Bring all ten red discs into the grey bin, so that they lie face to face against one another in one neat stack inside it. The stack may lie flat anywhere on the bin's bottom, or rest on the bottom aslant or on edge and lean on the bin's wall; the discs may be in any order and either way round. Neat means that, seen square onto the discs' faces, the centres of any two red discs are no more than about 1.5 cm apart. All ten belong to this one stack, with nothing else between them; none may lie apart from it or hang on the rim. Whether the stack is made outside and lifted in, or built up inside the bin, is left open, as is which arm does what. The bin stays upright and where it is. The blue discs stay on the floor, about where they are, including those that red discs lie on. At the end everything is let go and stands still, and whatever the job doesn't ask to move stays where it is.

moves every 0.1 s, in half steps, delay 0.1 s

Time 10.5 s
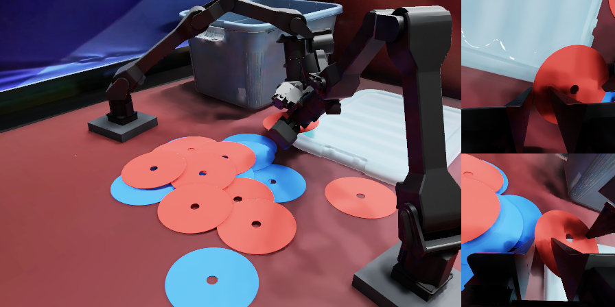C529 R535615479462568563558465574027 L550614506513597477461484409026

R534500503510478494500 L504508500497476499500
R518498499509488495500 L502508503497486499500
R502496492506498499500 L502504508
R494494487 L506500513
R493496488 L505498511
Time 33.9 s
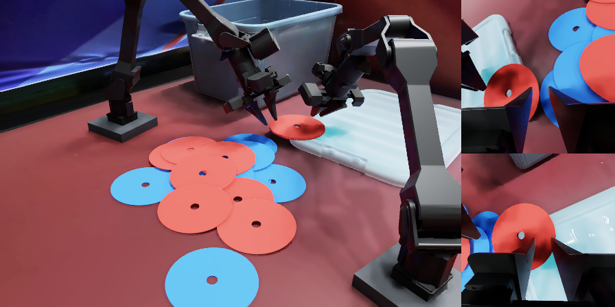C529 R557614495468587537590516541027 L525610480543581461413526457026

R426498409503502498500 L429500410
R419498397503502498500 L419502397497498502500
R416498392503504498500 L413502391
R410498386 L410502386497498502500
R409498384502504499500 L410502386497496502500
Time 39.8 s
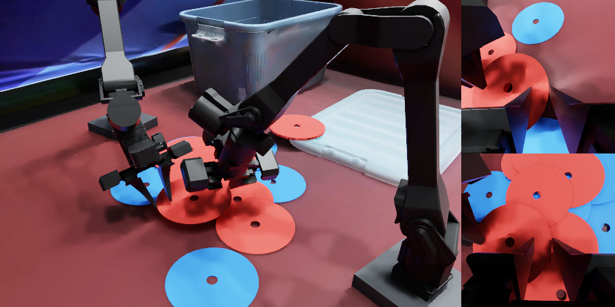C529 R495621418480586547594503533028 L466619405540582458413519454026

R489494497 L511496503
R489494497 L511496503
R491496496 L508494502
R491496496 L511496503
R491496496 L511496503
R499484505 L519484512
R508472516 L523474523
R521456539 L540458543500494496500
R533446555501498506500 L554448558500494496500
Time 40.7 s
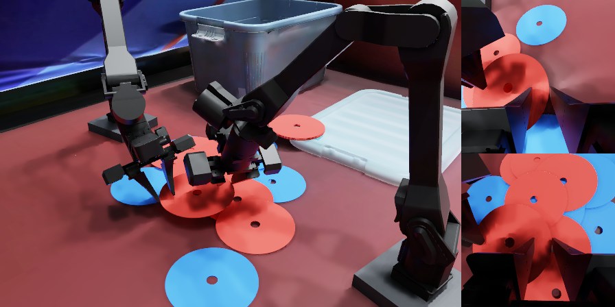C529 R497617420480586547594504533028 L468616408541581458414519453026

R553448576501498506500 L573450582500494496500
R563454588501498506500 L581456596500494496500
R572472599501498506500 L590474609501492495500
R575486604500498507500 L594488613500494493500
R578496609499496505500 L596498620501494495500
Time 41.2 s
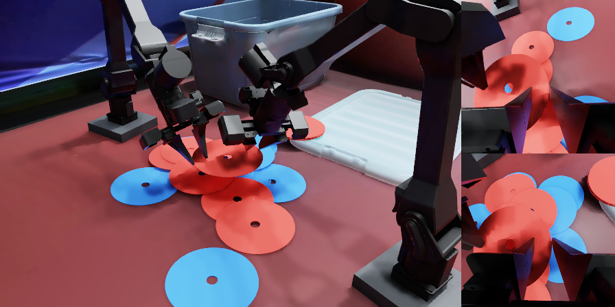C529 R514608442478585548595507532028 L485607428543580459416520450026

R580496613499494505500 L599496620501494495500
R580496613499494505500 L600492622501494495500
R582496612498496504500 L601492624501496495500
R578498609497496502500 L599494618500498493500
R577502608495494503500 L596498615501498495500
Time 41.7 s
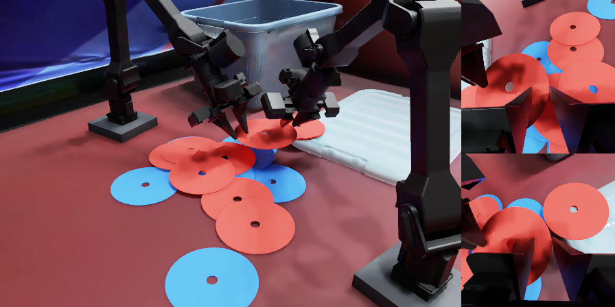C529 R537608471475585546594510532028 L508607457546579460417521448026

R570516600495494503500 L591508608503498493500
R564524594495494503500 L588518603503498493500
R552532578495494503500 L572528587
R544532565495494503500 L562524572
R527528544 L540518546
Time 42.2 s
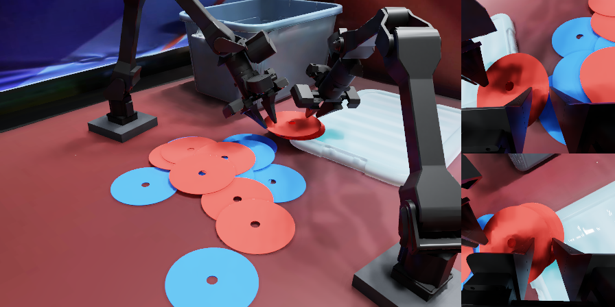C529 R556614495473586542593513533028 L527612481547579460418522447026

R518520529 L524512528
R512512516 L503504505
R514504512 L491500494
R510500505 L489498490
R510498505 L491498494
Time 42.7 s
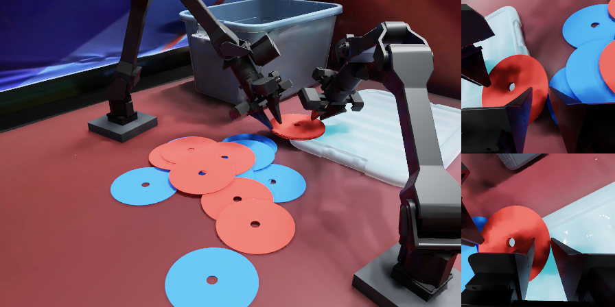C529 R560618500469587540592516536026 L530615485550578461419525447026

R507498503 L495498496
hold
hold
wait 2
R500492500 L500490500
R498486501 L500484500502500499500
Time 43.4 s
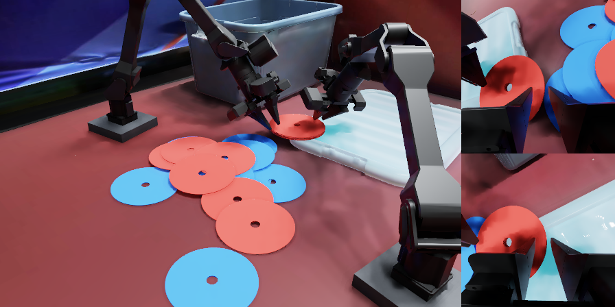C529 R562618500469587540592516536026 L529615485550578461419525447026

R489476493 L492476491
R478472483 L481476484
R456482461 L456484461
R437488447502498499500 L437494447499502503500
R417496429502498496500 L415502430
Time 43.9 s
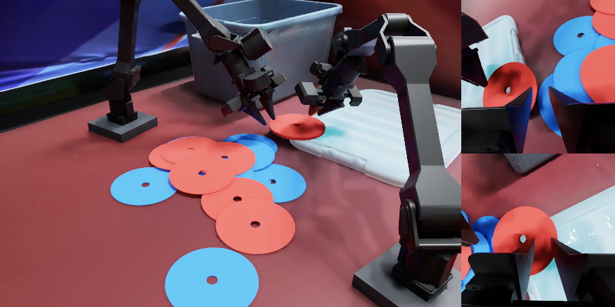C529 R555613495469587540592516536026 L523610480550578462419526447026

R405498420 L407502423498502504500
R398500412502498496500 L396506413498502504500
R394498410 L395506412498502504500
R393498408502496499500 L391504409498504504500
R390498408502498499500 L391504409
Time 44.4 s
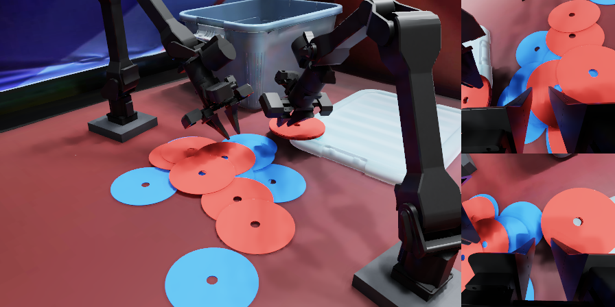C529 R531612475471587541591512539026 L499610459546579460417523449026

R394506410503498498500 L396510413499502503500
R398516412502498496500 L395520416500502504500
R411522423 L410526426
R419524432502498499500 L416532431499502503500
R442524451 L443528453
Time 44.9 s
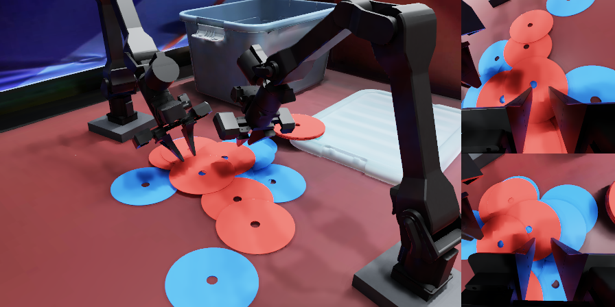C529 R505615453472587542590509542026 L474614439544580460416522451026

R459520467 L459522464499502503500
R483512484 L482510483
R494504494 L494502494
hold
hold
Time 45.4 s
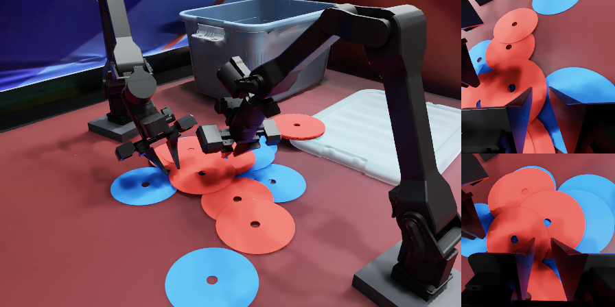C529 R498618447472586542590509542026 L467618433543581460415521452026

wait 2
R501502502 L499504498
R501506502 L499508498
R500508500 L500510500
R502510499 L501510502
R502508499 L501508502
R502510499 L500508500
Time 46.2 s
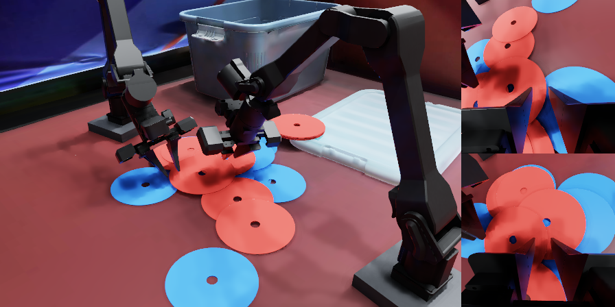C529 R498619448472586542590509542026 L467620433543581459415521452026

R501510502 L500510500
R501510502 L500510500
R500510500 L500508500
R500506500 L500506500
R499508498 L501506502
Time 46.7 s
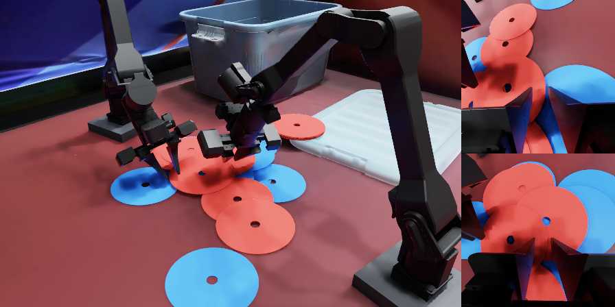C529 R499621448472586542590509542026 L467621433543581459415521452026

R500508500 L501508502
R502510499 L500508500
R500508500 L500506500
R500508500 L500506500
R500508500 L501508502
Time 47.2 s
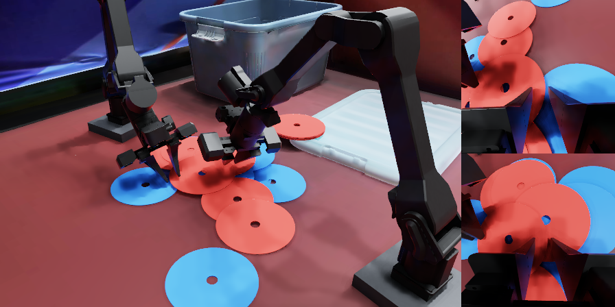C529 R499623448472586542590509542026 L467623433543581459415521452026

R502508499 L500508500
R500508500 L500508500
R499506498 L500506500
R500500500 L500500500
R500500500 L500500500
